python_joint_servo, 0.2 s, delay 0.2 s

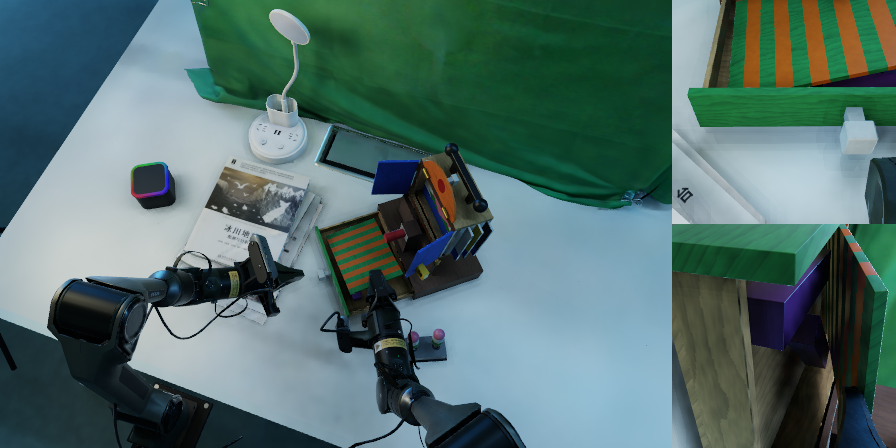R joints 54 116 -43 32 -55 -105, 351 19 78, 85 43 -29, 23 19 96, 36. L joints 3 97 -26 71 -49 -22, 315 170 64, 54 -67 -50, -78 -63 0, 0. Camera 31 -19 1020, 39 15 -91, 35 -94 0
right.servo_j([0.940, 2.024, -0.746, 0.558, -0.968, -1.839])
right.gripper.move(0.036)
left.servo_j([0.044, 1.696, -0.454, 1.237, -0.855, -0.386])
left.gripper.move(0.000)

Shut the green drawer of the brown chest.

right.servo_j([1.006, 1.933, -0.608, 0.618, -1.011, -1.835])
